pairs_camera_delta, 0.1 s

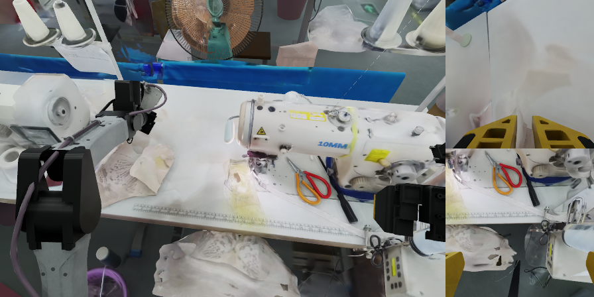R 288 91 366, 7 12 99, 99 10 -8, 94. L -257 -109 818, -11 -21 97, 86 46 20, 10. Camera 670, 0 -59 -80

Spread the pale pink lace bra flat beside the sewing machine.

R: position x=+0 y=+0 z=+0 | L: position x=+4 y=+1 z=-11 rotation rx=-0.7 ry=+2.6 rz=-2.0 grip=-10
